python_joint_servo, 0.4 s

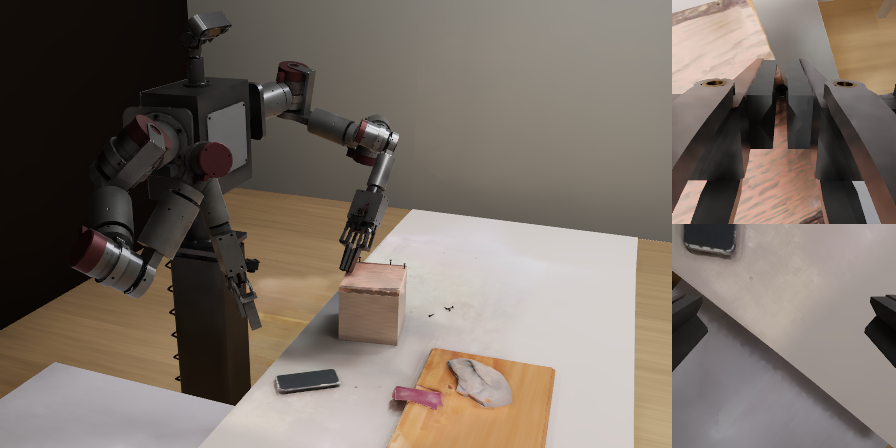R joints 136 -27 -88 -122 84 131 12, 313 -470 203, 29 -1 -96, 63 -75 20, 82. L joints 13 84 -16 -65 -95 60 35, 372 -41 168, -14 -61 -78, -98 21 0, 5. Camera 933 -1681 912, -32 88 -34, 94 34 0
right.servo_j([2.375, -0.473, -1.532, -2.137, 1.470, 2.278, 0.209])
right.gripper.move(0.082)
left.servo_j([0.225, 1.459, -0.276, -1.135, -1.664, 1.052, 0.618])
left.gripper.move(0.005)

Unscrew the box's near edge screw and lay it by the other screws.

left.servo_j([0.233, 1.441, -0.267, -1.189, -1.625, 1.027, 0.543])
left.gripper.move(0.000)
